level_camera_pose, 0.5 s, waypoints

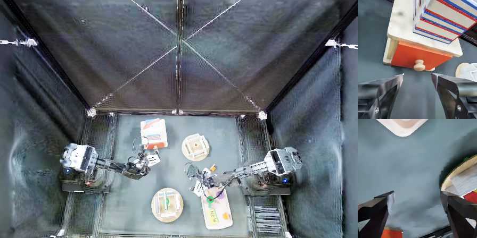R 104 1171 176, -48 87 6, -48 -21 -85, 61. L -132 1172 354, 20 65 74, 90 -41 12, 46. Camera 1256, 2 90 44, 100 -2 0
R526793294452587506452479415061 L467793338520565574590459512046

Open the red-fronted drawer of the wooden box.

L470798346520564574590458512045
